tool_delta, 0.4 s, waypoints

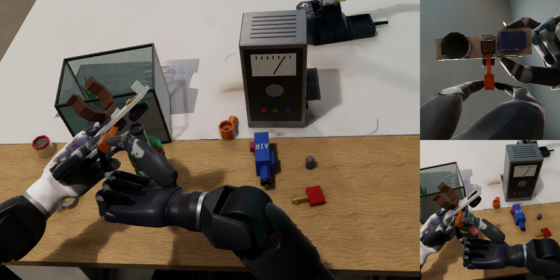R -215 449 385, -54 -51 67, -74 66 -9, 12, tips -19 80 180, -21 121 188, -26 87 129, -44 91 126, -64 96 121. L -229 474 437, 74 -67 7, 18 30 94, 31, tips 10 94 158, 9 156 163, 19 114 109, 37 109 105, 54 114 103. Camera 710, -11 76 64, 99 14 0

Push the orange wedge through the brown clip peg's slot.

R506499503499501499488t500500500i500500500 L500500500500500500469t500500500i500500500r500500500
